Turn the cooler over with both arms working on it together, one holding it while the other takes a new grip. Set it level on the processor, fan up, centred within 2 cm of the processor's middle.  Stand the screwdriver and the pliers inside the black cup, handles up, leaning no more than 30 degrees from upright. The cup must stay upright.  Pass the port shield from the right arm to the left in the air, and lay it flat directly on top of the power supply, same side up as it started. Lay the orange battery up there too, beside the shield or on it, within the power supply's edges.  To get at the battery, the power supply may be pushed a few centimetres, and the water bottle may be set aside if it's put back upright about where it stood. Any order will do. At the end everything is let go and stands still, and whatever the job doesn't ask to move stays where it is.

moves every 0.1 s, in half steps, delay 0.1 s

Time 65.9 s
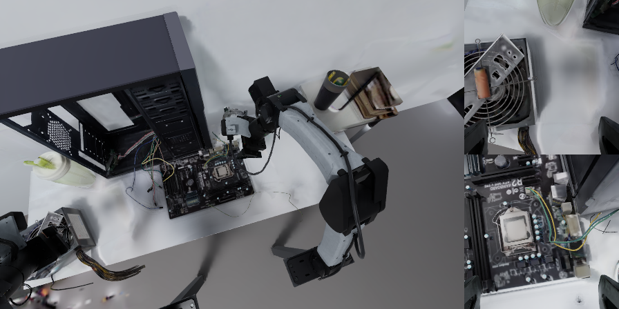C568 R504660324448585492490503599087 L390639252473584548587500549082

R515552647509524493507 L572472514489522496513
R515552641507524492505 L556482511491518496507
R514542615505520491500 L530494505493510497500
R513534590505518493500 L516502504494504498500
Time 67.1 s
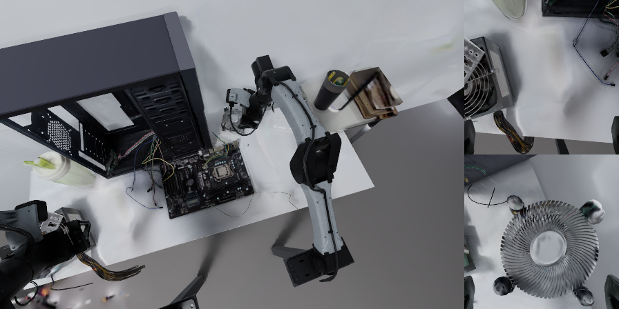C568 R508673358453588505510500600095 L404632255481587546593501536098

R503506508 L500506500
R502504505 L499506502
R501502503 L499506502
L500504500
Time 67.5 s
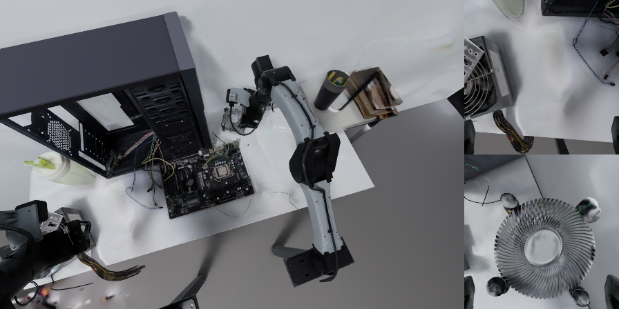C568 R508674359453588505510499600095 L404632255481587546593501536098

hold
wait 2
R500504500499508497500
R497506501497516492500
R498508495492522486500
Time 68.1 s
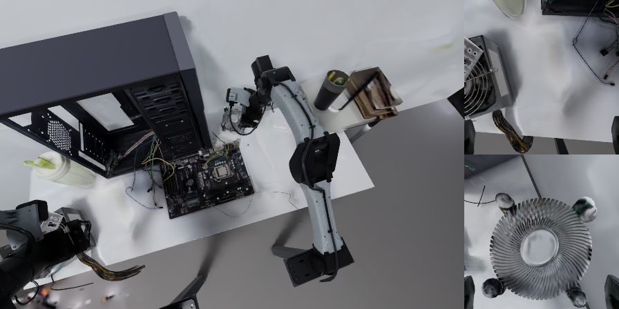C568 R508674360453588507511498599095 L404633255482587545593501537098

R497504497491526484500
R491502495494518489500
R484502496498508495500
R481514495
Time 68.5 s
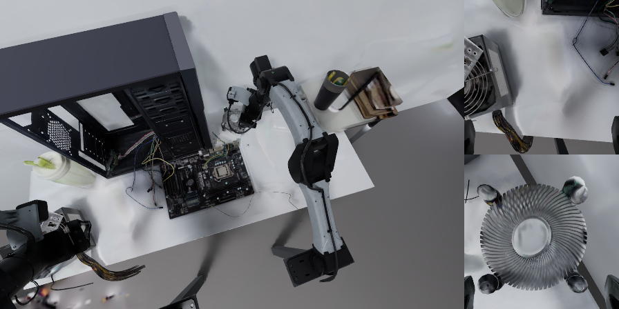C568 R510675361461592508524501597095 L404633255482587545593501537098

R475526497
R471538498
R469546492
R468552488495498496500
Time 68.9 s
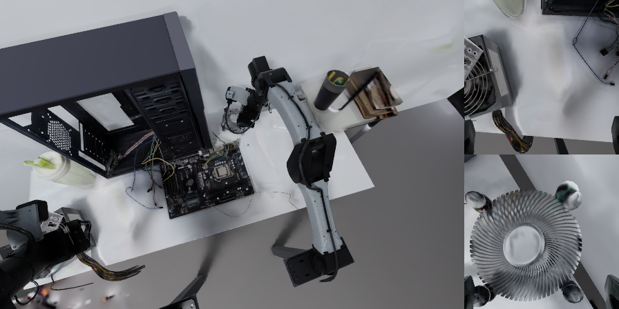C568 R508677362461591511525500597095 L404633255482587545593501537098

R471556487495498496500
R471556487494498498500
R474560484493496495500
R481560478490496492500
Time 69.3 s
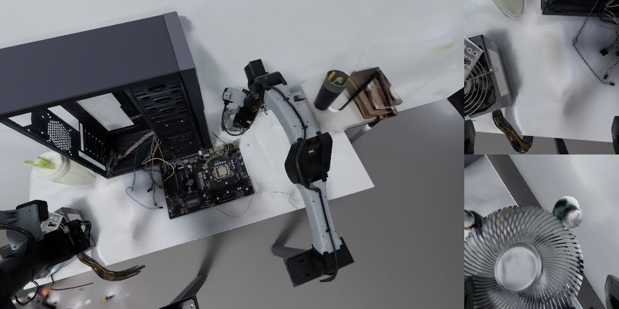C568 R505680364458590513526499596095 L404633255482587545593501537098

R483558477491494490500
R486558475491494490500
R486558475491494490500
R486560475491494490479
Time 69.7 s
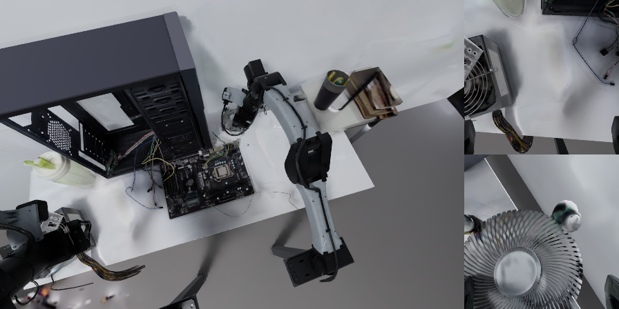C568 R505680364458590513527499596095 L404633255482587545593501537098

R488560476491494490479
R491558477491496490490
R497558480490496488500
R498558478490496488500
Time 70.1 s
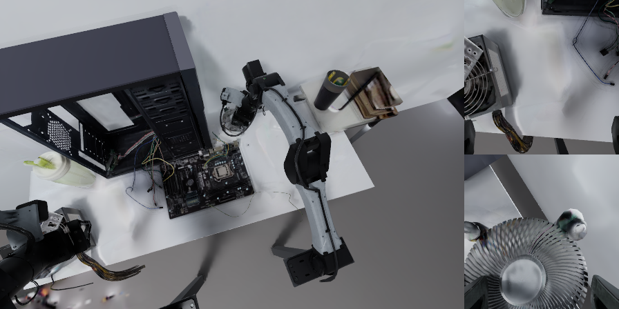C568 R503680364456589513526499597075 L404633255482587545593501537098

R499558480492496488500
R500558478490496488500
R498558478490496488500
R497558480490496488500
R499558480490496488500
R499558480492496488500
R499558480492496488500
R500558478490496488500
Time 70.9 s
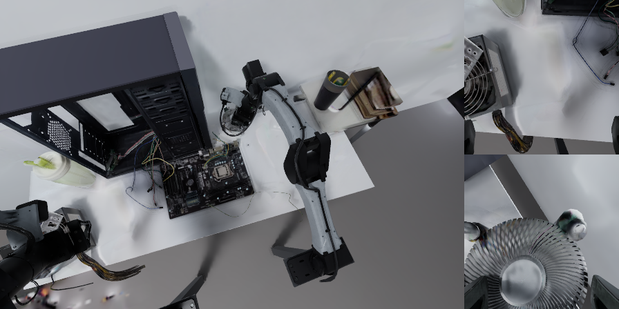C568 R503680364456589513526499597075 L404633255482587545593501537098

R500558478490496488500
R500530489493496495500
R501500498495496502500
R504494495495496502500
R500486494
R509484488501496503524
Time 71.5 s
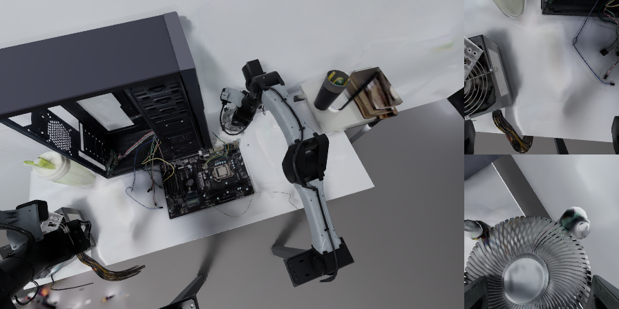C568 R503680363457590510526501597075 L404633255482587545593501537098

R513480483501496503524
R521482474499494502511
R521480472501494503500
R513476482504494501500
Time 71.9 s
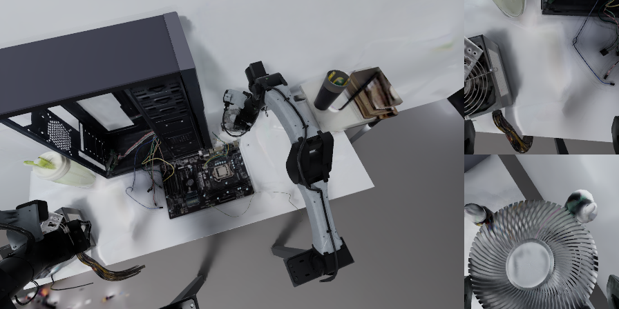C568 R506682361457590508526504596097 L404633255482587545593501537098

R504462491507494505500
R496452499511494506500
R494454498509496505500
R494456498509496505500
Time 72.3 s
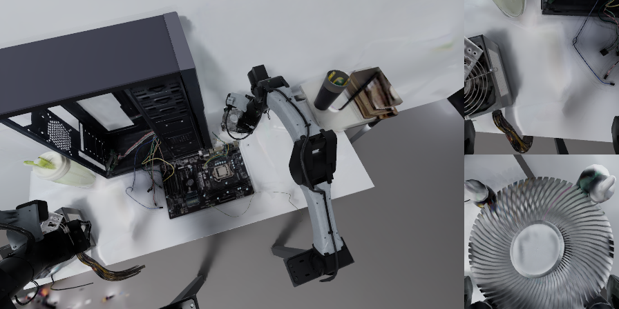C568 R508683359458590507526504596097 L404633255482587545593501537098

R494458498509496505500
R494462498507496505500
R494476498505496504500
R497494497
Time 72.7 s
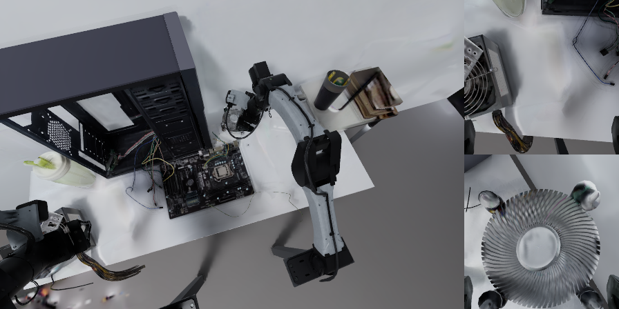C568 R508678359456589510525501597097 L404633255482587545593501537098

R499506497
R499506497
hold
R500504500
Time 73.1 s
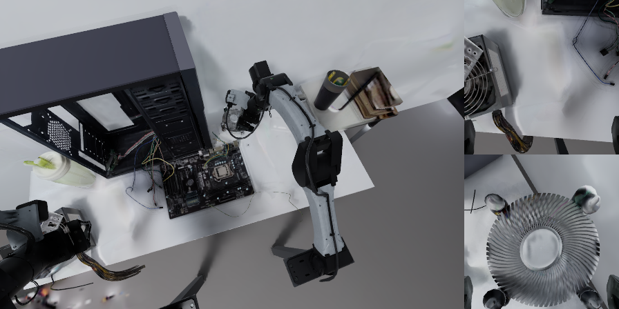C568 R507677359455589510524501597097 L404633255482587545593501537098

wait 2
R495506502
R492510503
R487522506
R483534506
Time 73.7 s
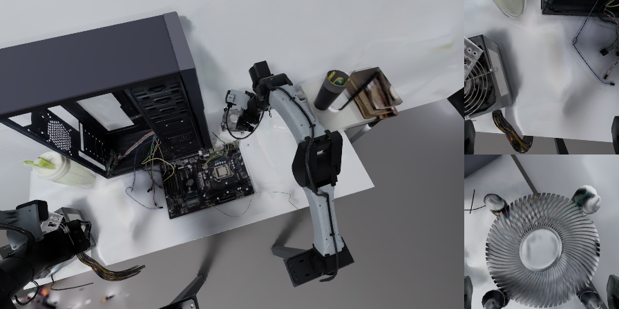C568 R507678359455589510524501597097 L404633255482587545593501537098

R479546505
R477560500493502497500
R474574494491502496500
R471582493489502496500
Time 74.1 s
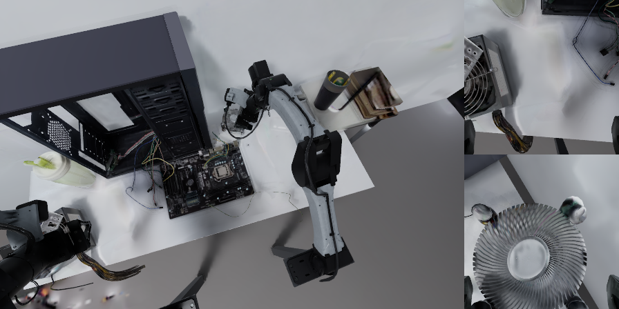C568 R506677362454588514524497597097 L404633255482587545593501537098

R478568490489502496500
R487562489488500493500
R490562488488500493500
R492562488490500492500
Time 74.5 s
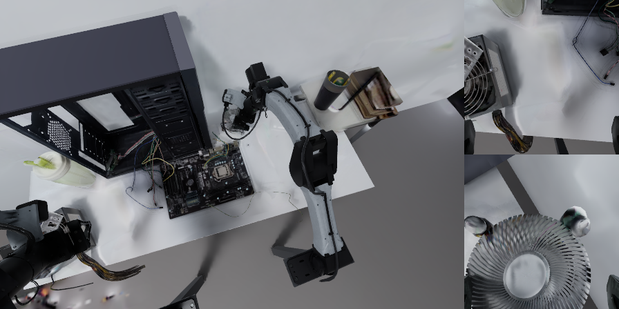C568 R503680363453587514524498597097 L404633255482587545593500537098

R492562488490500492477
R492562486488500491477
R498560489488500491488
R503558493491502490500
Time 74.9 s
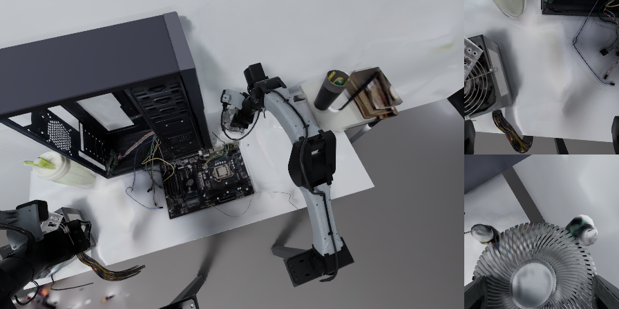C568 R502680362451586513524499597075 L404633255482587545593500537098

R505558491492502488500
R505558491492502488500
R505558491492502488500
R505558491492502488500
R507558492492502488500
R507558492492502488500
R505558491492502488500
R505558491492502488500
R505558491492502488500
R505558491492502488500
R505530493492502488500
R503500499492502488500
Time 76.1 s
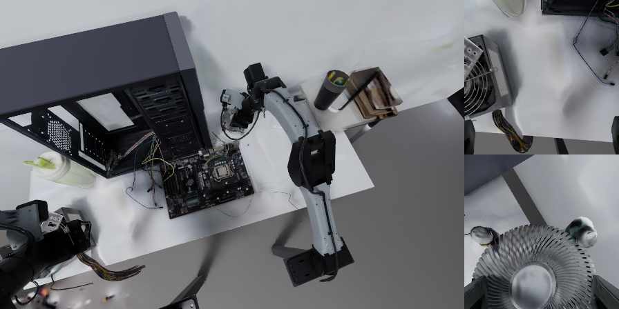C568 R501680362451586513524499597075 L404633255482587545593500537098

R503492499494502489500
R504484501498502495500
R505484498508502497524
R505482498517502496524
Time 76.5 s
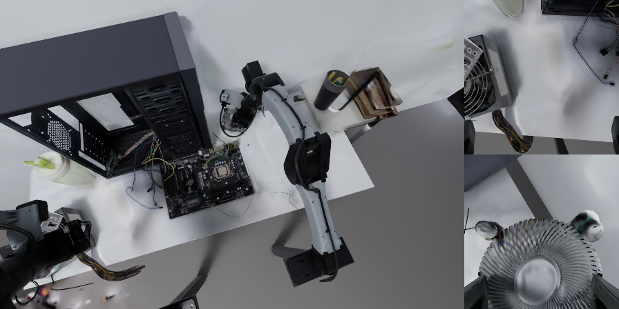C568 R502680361455589509524502597075 L404633255482587545593500537098

R509480486518502492512
R511476483519500490500
R507472488515500493500
R503456497514500497500
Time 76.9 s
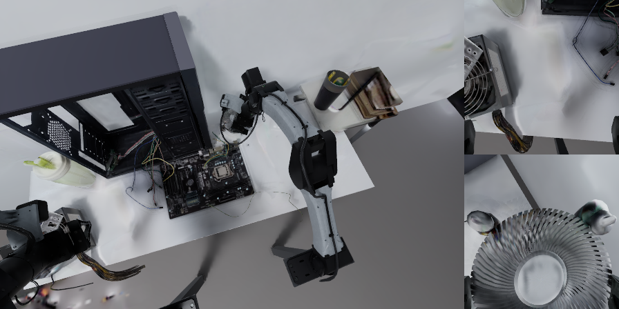C568 R503683360458589515524495597097 L404633255482587545593500537098

R499456502511500500500
R494464504510498502500
R492470503510498502500
R492476503509498504500
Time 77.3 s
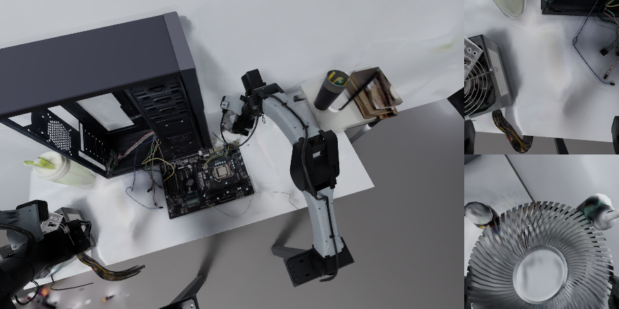C568 R504684360459590517525493597098 L404633255482587545593500537098

R494474504507498503500
R496468505507498503500
R496466509507498503500
R495466513507498503500
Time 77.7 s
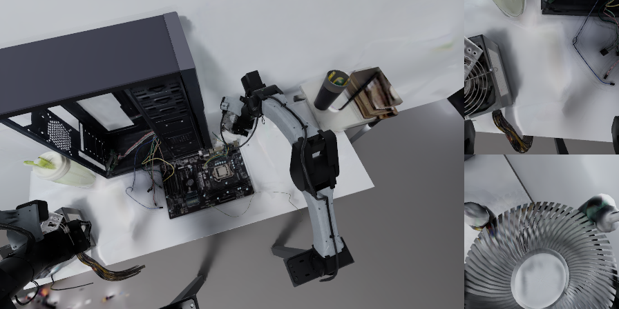C568 R504685360459590517524492597098 L404633255482587545593500537098

R496466516507498503500
R495466518507500503500
R497472514506500502500
R498480510
R499482508
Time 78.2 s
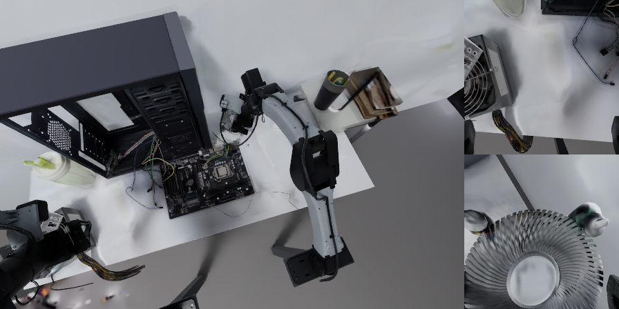C568 R503683361459589519524491597098 L404633255482587545593500537098

R499484508
R499484508
R499486508
R500492504
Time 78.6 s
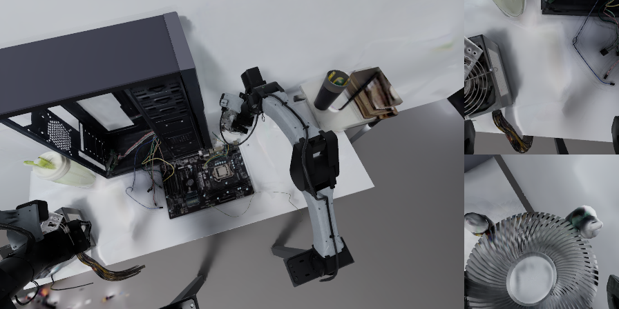C568 R503681361458589519524490597098 L404633255482587545593500537098

R500496504
hold
hold
hold
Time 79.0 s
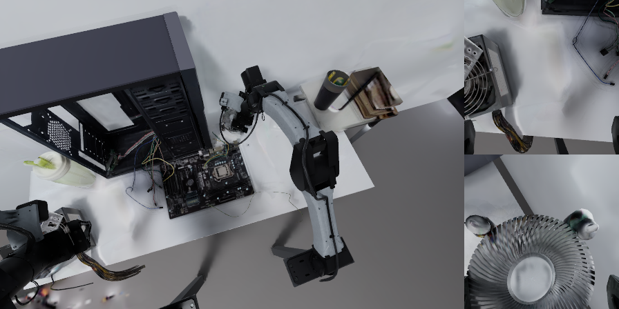C568 R503680362458589520524490596098 L404633255482587545593500537098

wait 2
R500504500496500500500
R501508498493500502500
R498510499489498502500
R497510497485498505500
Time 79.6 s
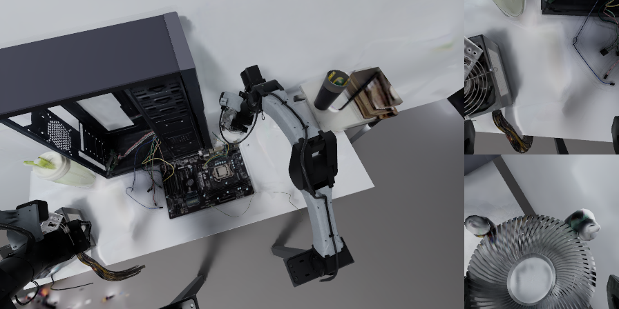C568 R503681362459589518524492597098 L404633255482587545593500537098

R496506500486500508500
R497504501486500510500
R499500502491500507500
R499498504495500507500
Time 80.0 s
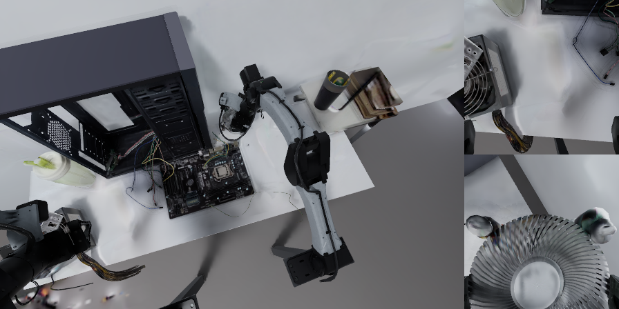C568 R502683361458590511524499597098 L404633255482587545593500537098

R500506500498500506500
R498516499
R499526497
R500536489495502502500
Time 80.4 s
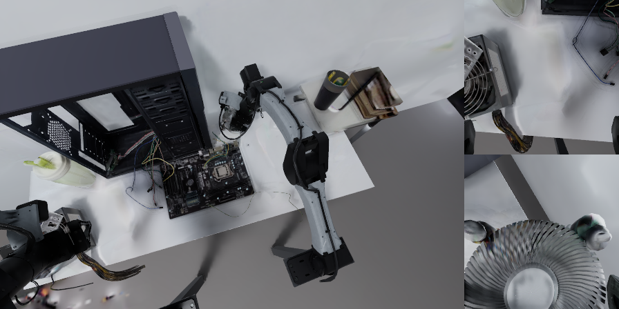C568 R502683362457589511523499597098 L404633255482587545593500537098

R500526489495502502500
R502514488493502502500
R501500492
R500500494
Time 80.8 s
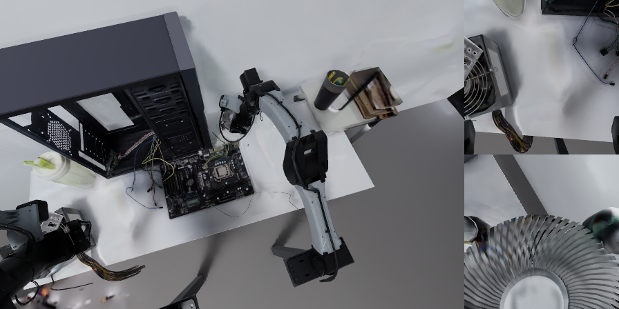C568 R502688362457590511523500597098 L404633255482587545593500537098

R500500494497502503476
R498500493497502503476
R501500492497502503484
R501500492497500503484
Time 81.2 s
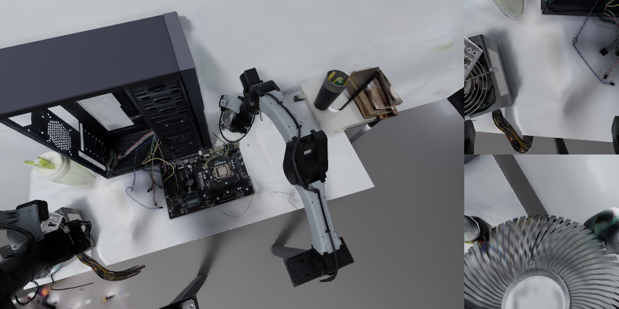C568 R502688362456589511523500597091 L404633255482587545593500537098

R501500492496500500484
R500500494
R500500494
R500498496
R500500496
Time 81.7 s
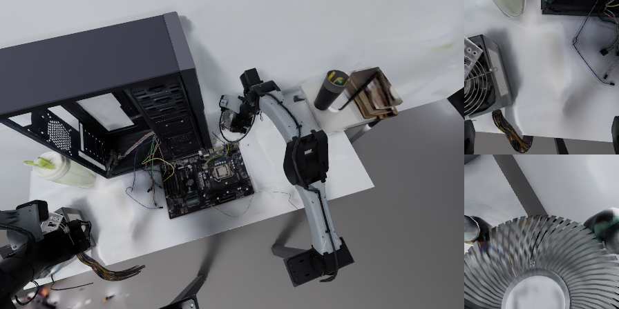C568 R502688362456589511523500597091 L404633255482587545593500537098

hold
hold
hold
R500478500502502501490
R500458500
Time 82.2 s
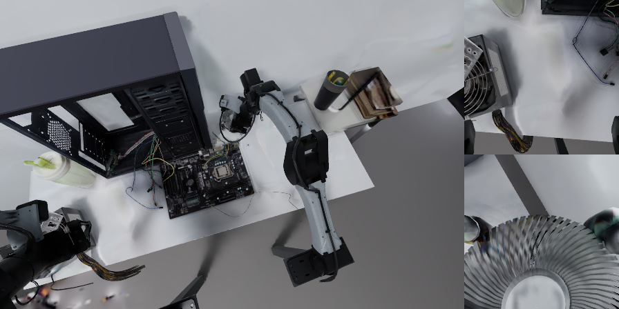C568 R502688361456589510523501597091 L404633255482587545593500537098

R499434502506500502490
R496410511511500504490
R491382522521500508490
R489360530528500511490
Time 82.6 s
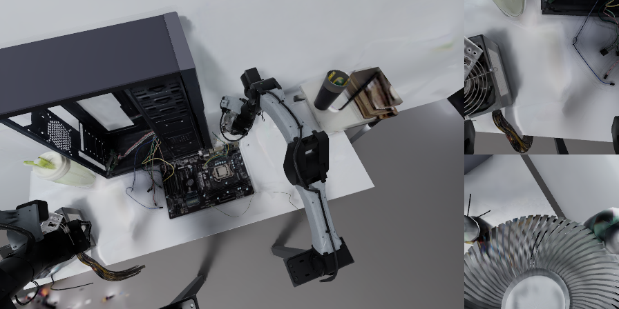C568 R503684358458590504524507597091 L404633255482587545593500537098

R496350488512508513490
R502336449498518516490
R502328411481530521490
R498336386466538521490
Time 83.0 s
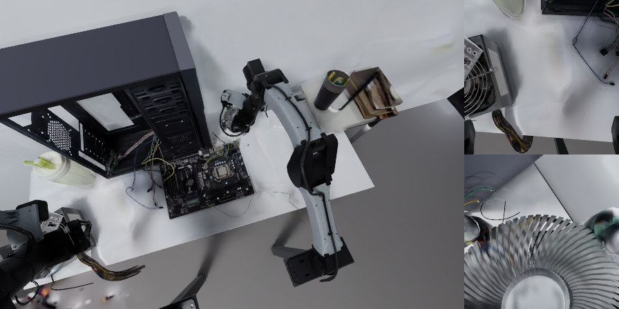C568 R504671351456590501530513595091 L404633255482587545593500537098

R484360378450548524490 L501504530513500499500
R469382384439554524490 L501506558527498497500
R454396390431556525490 L517506596542498490500
R443400391428556526490 L532504617554498482500
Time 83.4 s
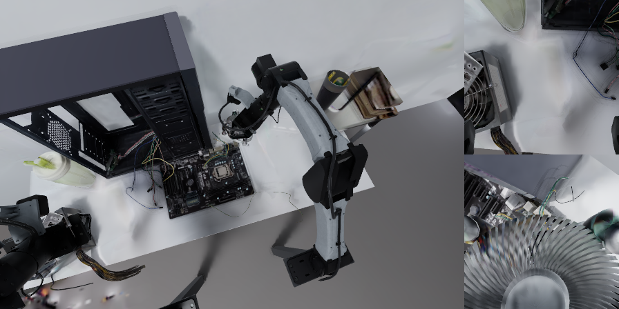C568 R505654334449586489548538579091 L402633259480584550593500537098

R437400395427556528490 L560498628563500470500
R437396395425558527490 L583496626569504460500
R437394397423558528490 L611488608569514449500
R435396400423558528490 L629482590564522443500
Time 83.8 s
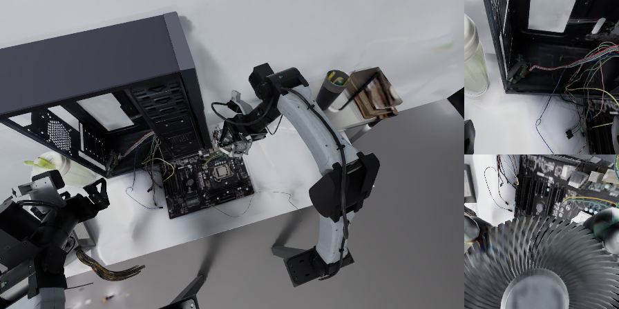C568 R498643316435571472563571533091 L409634284486557581594481530098

R441402407425552527490 L646474560558532438500
R448408412427548524490 L658470541552538436500
R456416419430542520490 L667470506545548434500
R461422423433536517490 L672470482540554434500
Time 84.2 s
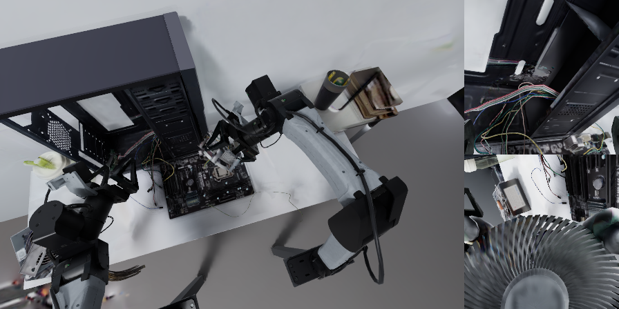C568 R489634303419552472556582490091 L431629297512522597588453500098

R468428428437532514490 L669474451530560439500
R472434432439530513490 L664478430519564443500
R478442440447526510490 L634484423511560453500
R482450446452522507490 L610486424506552462500
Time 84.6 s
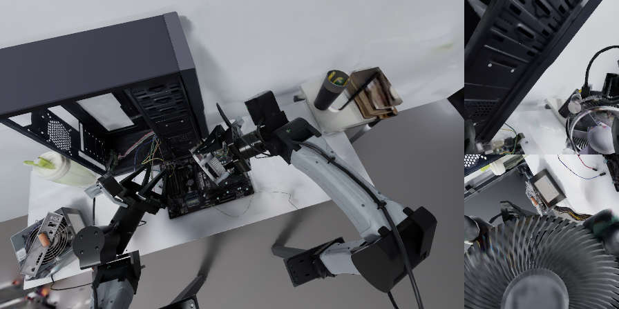C568 R483627294411537475545579458091 L457624290544492590567436461098

R484458458464518505490 L583492433502544471500
R488462465471514504490 L571494437500538477500
R493468478483510504490 L543494461498526484500
R495472490496506505490 L525500480495514490500
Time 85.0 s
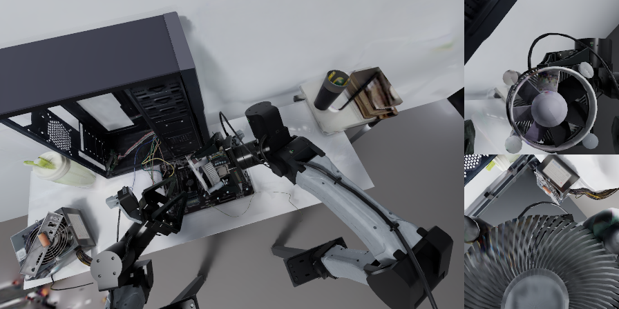C568 R481623289408531476539569439091 L471622280561480577547431445098

R496474494505502504490 L510494491500506496500
R496474494511500506490 L507494494
R496472494512500507490 L504492495
R496472494512500507490 L504492495
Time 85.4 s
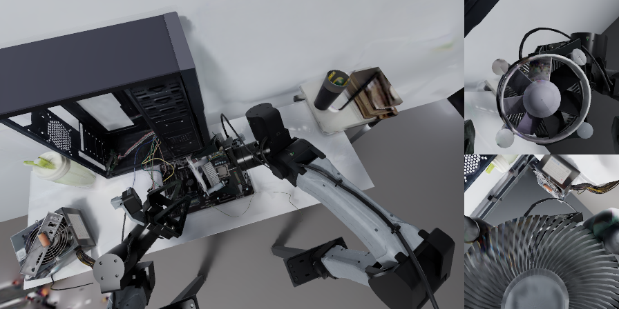C568 R481623288408530476538565434091 L472623278563480575543428445098

R498476495513500505490 L504492495
R499484497509500504490 L503494497
R497492503507502503490
R499496504506500502490
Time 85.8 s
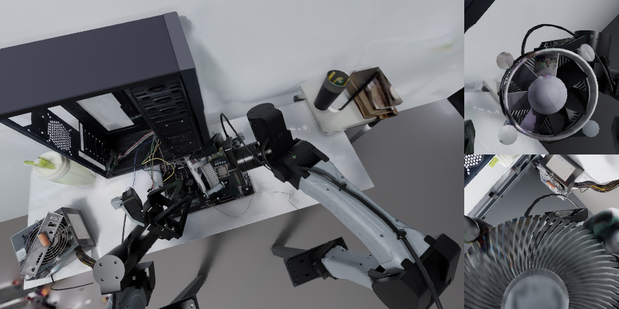C568 R481620287407529477537568437091 L473622278563479574542429444098

R499498502
hold
hold
L509496505
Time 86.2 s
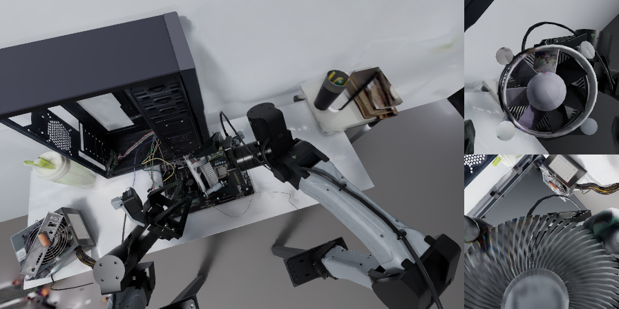C568 R481620287407529478536569438091 L473622278564479574542429444098

L520492510499502502500
L513492511
L501486513504496501500
L502478522507494503500
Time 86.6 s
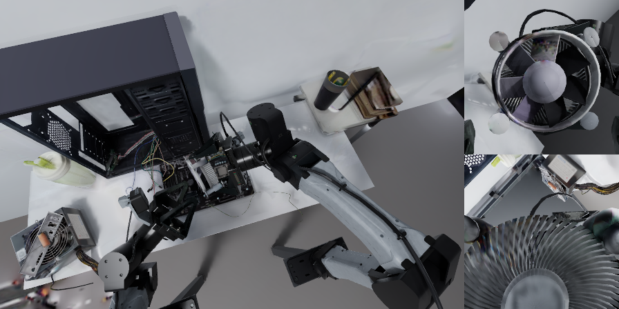C568 R481620287407529477537569438091 L476623277566481573540427445098

L509476531507494503500
L515472540507494503500
L515476546506492502500
L514478548504490501500
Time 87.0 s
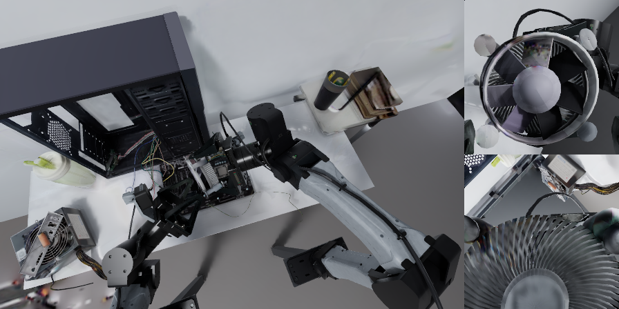C568 R481620287407529477537569438091 L480622279567481572539427444098

L513478550504490501500
L513478550506490502500
L514480548506492502500
L507482537506494502500
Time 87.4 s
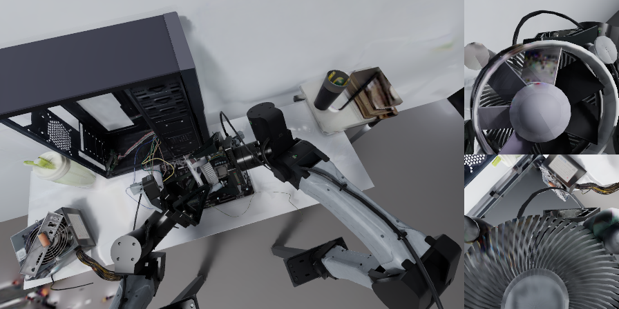C568 R481620287407529477536569438091 L483620284566481573540427444098

L503484527506494502500
L497486520504494501500
L497488518504494501500
L497488518504496501477
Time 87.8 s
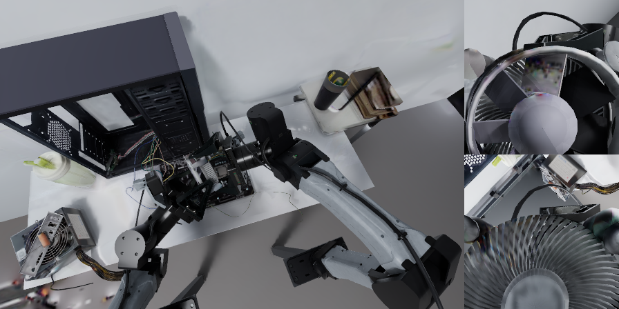C568 R481620287407529477536569438091 L484620286565481573540427444098

L495488518504496501477
L497488514504498501481
R499502497 L498490512501498498482
R498504495 L496492509501498498482
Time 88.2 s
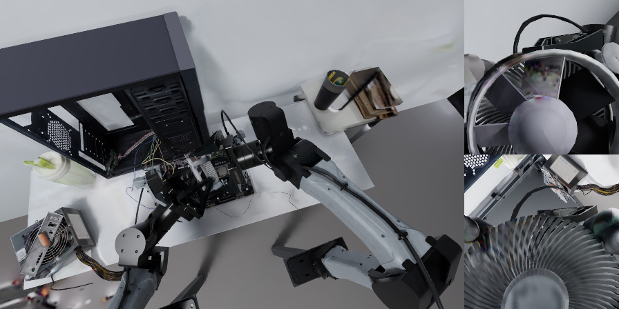C568 R481619288407529479536569437091 L484619288565480573542429444093

R498504495 L495492507501496498482
R498504493 L495492507
R498504493 L495492507
R498504493 L495492507
R497504492 L495492507
R498504493 L495492507
R498504493 L495492507
R497504492 L495492507
R498504493 L495492507
R498504493500498500514 L495492507
R498504493500498500508 L495492507
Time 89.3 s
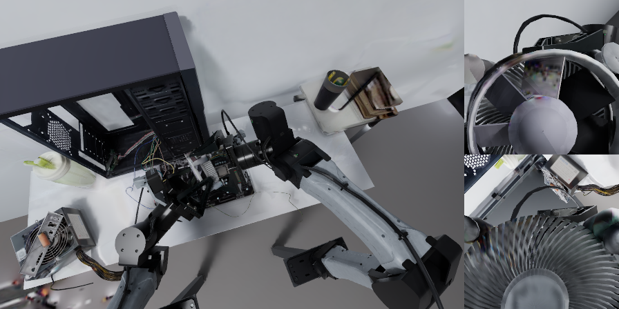C568 R481619288407529479536569437091 L484619288565481573542429444093

R498504493500498500507 L495492507
R501506498 L497492501
R502506501 L498492499
R502508501 L500494500
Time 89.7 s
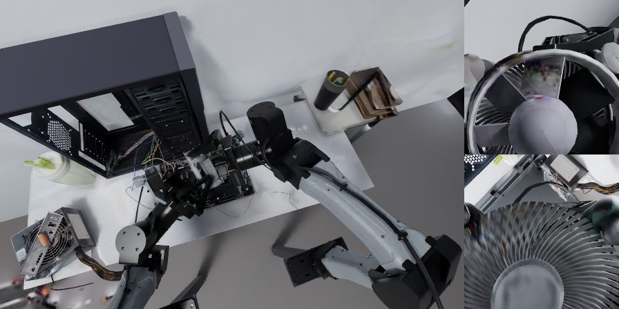C568 R480619288407528478536570439098 L484619289564481574543428445093

R502508501 L501494498
R502508501 L498494499
R520502503 L498494499
R540496509 L500494500
R568486513 L500496500
R587474525 L493494502
R606462536507518505500 L485492507503494499490
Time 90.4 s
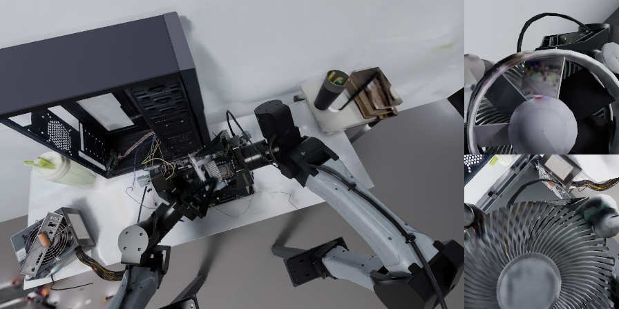C568 R485619287407530476538568437098 L486620288567481572540428444093

R616452538512532507500 L482494508503492499490
R612452532511540504500 L493510506493494506490
R604464525506544502500 L510530502484500515490
R579484522497538501500 L517536500479500522490
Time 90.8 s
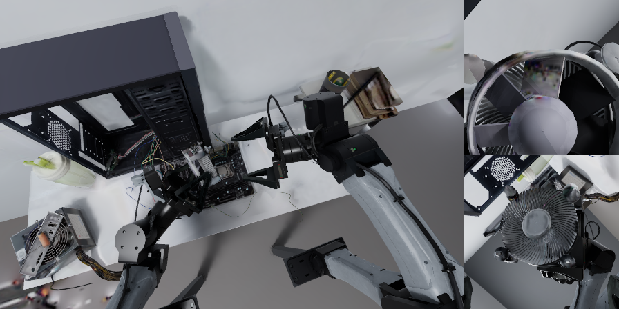C568 R504611293405529492527570434098 L483619290562481576543427446093

R562498522492532499500 L523522496485500528490
R536506518490522498500 L528526500481498538490
R520512516491514496500 L532536501477498545490
R512514513491510496500 L531546508472496551490
